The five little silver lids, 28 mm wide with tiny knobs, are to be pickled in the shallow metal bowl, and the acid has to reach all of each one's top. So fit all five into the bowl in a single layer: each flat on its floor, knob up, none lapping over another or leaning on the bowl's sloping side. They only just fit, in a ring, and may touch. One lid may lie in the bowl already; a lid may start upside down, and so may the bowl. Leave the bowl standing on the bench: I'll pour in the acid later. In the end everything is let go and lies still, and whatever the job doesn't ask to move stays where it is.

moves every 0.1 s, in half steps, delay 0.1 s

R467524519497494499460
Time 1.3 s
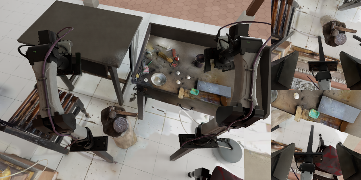C560 R594662372498590544600501503087 L418660365500588547600499501087

R431548537496488500460
R404568553496484500460
R401572564497486499474
R408572572499490498480
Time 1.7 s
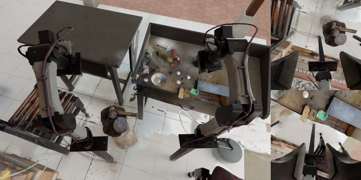C560 R582670375493592539599502513036 L418660365500588547600499501087

R409570574502492499493
R408574572502492499500
R407576570502490499500
R407578570501490497500
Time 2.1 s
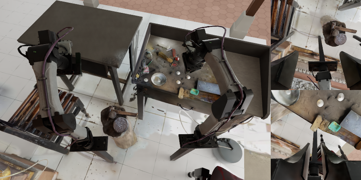C560 R566682385490593535597502523023 L418660365500588547600499501087

R407580570501490497500
R409584566501488497500
R409582566502488499500
R412580567504488500500
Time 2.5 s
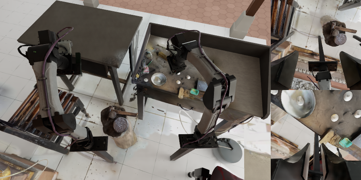C560 R551698393488595529595502532023 L418660365500588547600499501087

R412580567504486500500
R426574559507488500500
R439570551507488500500
R461554536507492500500
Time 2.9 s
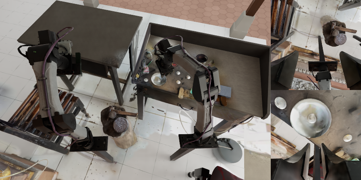C560 R539714400487596525592502539023 L418660365500588547600499501087

R473544529505492501500
R482524522505494501500
R488514511504494500500
R491510505
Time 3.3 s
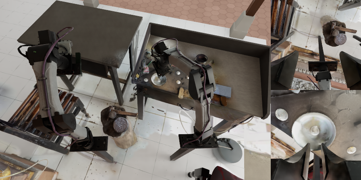C560 R536719404486595527591502541023 L418660365500588547600499501087

R494510501
R495512499
R496512498
R495512496
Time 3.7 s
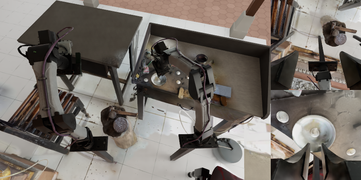C560 R535719405485595529591502542023 L418660365500588547600499501087

R498510497
R501508497
R502504499
hold
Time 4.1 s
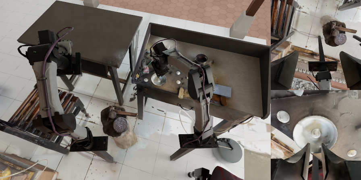C560 R535720404485595528590501543023 L418660365500588547600499501087

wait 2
R501516502500500500492
R500528504500500500492
R500536504500500500495
R500532507
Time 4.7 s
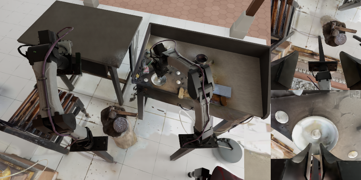C560 R535723404486595527590501543016 L418660365500588547600499501087

R497522511
R497510511
R499510510
R500512507
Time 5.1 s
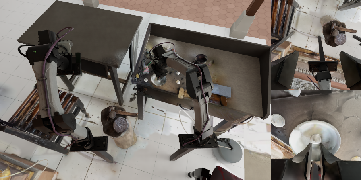C560 R535727405486595527590501543016 L418660365500588547600499501087

R500516504
R500518504
R502512503
R500506504
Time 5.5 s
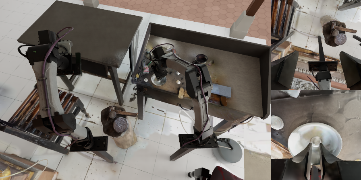C560 R535730405486595527590501544016 L418660365500588547600499501087

R500500504
R500500504
hold
hold
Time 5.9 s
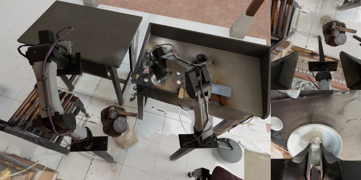C560 R535730405485595527590501544016 L418660365500588547600499501087

R501500502500502500485
R501500502500502500485
R501500502500502500493
hold
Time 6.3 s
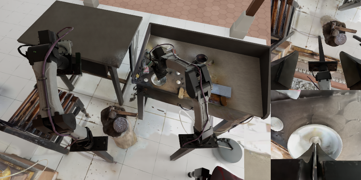C560 R534730405485595528590501544002 L418660365500588547600499501087

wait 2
R503484501
R503466501
R488468507
R475470512
R467476515
R467488507
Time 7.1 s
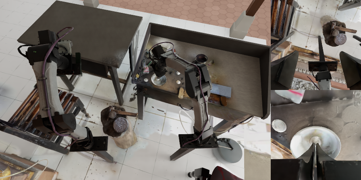C560 R532728407485594529590501544002 L418660365500588547600499501087

R477492500495504499499
R488494500495506499499
R497496499497506499499
R499500498497506499499
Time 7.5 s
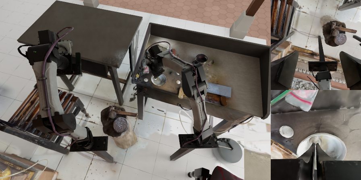C560 R529729408485595528589501546002 L418660365500588547600499501087

R499504498498506501499
R499508498498506501499
R499506498
R497504499
hold
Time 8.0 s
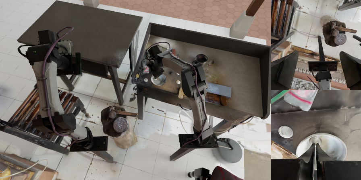C560 R529730408485595527589501545002 L418660365500588547600499501087

hold
hold
hold
R498500501500504500514
R498500501500504500511
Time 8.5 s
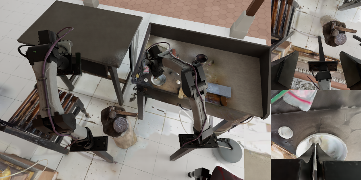C560 R529730408485595527590501544003 L418660365500588547600499501087

R498500501500502500508
hold
R498496501
R498496501
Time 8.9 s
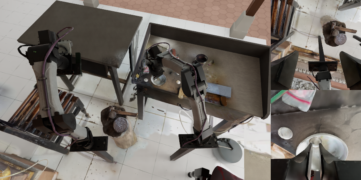C560 R529730408485595527590502543013 L418660365500588547600499501087

R498452501
R498406501
R514392501500504500509
R536400495499510498509
R589440483494514497507
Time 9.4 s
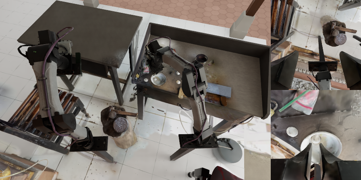C560 R527721411484594530590502543018 L418660365500588547600499501087

R632454481494518497500
R664454493499520498500
R670452499503518501500
R655456501506510503500
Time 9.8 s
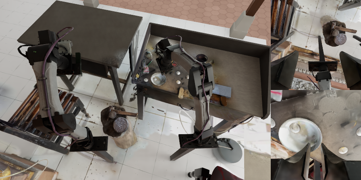C560 R546719409491596526595501531022 L418660365500588547600499501087

R642462501506506503500
R637466502507504505500
R635468505510504506500
R614484501510502506500
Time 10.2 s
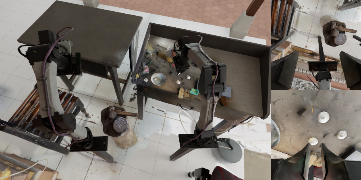C560 R571719410495597526598499520022 L418660365500588547600499501087

R590498504510500506500
R548508503510496506500
R519512505511494507500
R501502506511492507500
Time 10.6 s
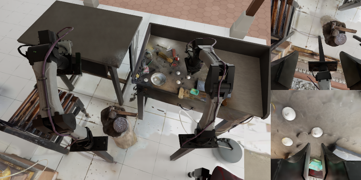C560 R587723410497597526599499514022 L418660365500588547600499501087

R499492505510492506500
R497482506510492506500
R497482502507492505500
R497480499506494506500
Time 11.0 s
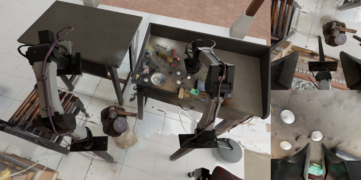C560 R587725410497596528599499515022 L418660365500588547600499501087

R496480498506494506500
R496480498505494504500
R500480500505496504500
R502480503
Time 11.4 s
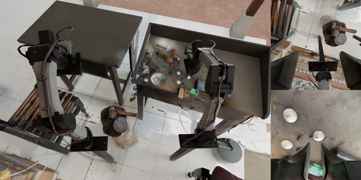C560 R586725410494596528598501517022 L418660365500588547600499501087

R504486502
R503494501
hold
hold
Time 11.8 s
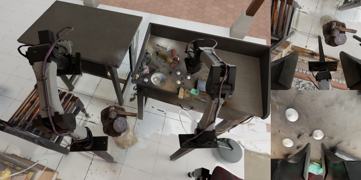C560 R586723410493595530598502518022 L418660365500588547600499501087

hold
R504512502
R506522506
R507528508
R508534509
R506538506
R504544502
R502550499
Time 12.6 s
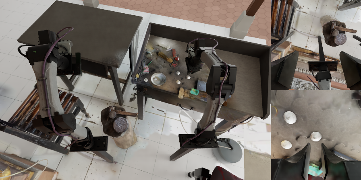C560 R587723412493594533598501518022 L418660365500588547600499501087

R501554497493500500500
R501558497493500500500
R501554497493500500500
R500552496493500500500
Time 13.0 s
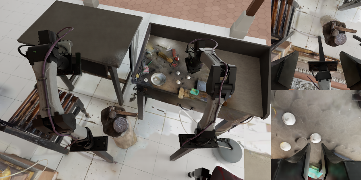C560 R587724412493594534598501518022 L418660365500588547600499501087

R500548496493500500500
R501546495491500501500
R500544496491500501500
R500542496491500501500
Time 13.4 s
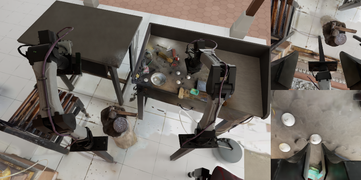C560 R587725412493594534598501518022 L418660365500588547600499501087

R500538496493500500500
R500522496
R501508497
hold
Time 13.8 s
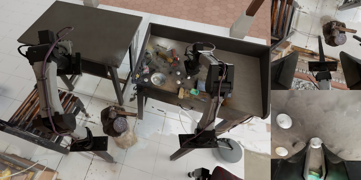C560 R587730411493595530598502518022 L418660365500588547600499501087

hold
hold
hold
R502500499499500498478
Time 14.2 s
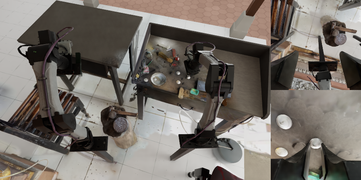C560 R587730412493595531598502518022 L418660365500588547600499501087

R502500499499500498478
R499500498497500499490
hold
hold
